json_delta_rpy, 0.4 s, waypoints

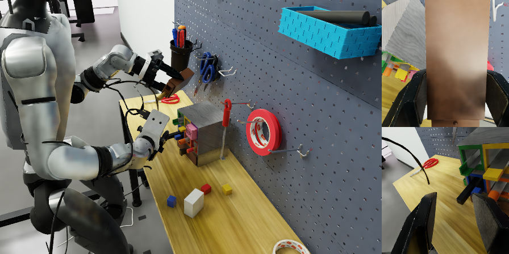R 247 8 130, 48 86 -17, 79 -51 -35, 37. L 306 56 242, 85 -24 -47, 38 -36 85, 51. Camera 162 -711 605, 20 81 -55, 97 -24 0

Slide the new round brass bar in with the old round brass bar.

{"right": {"position": {"x": -3.3, "y": -11.7, "z": 15.8}, "rotation": {"roll": -11.3, "pitch": -17.2, "yaw": 5.4}, "grip": 0.40}, "left": {"position": {"x": -1.9, "y": -6.7, "z": 1.5}, "rotation": {"roll": 0.0, "pitch": -0.4, "yaw": -1.1}, "grip": 0.47}}
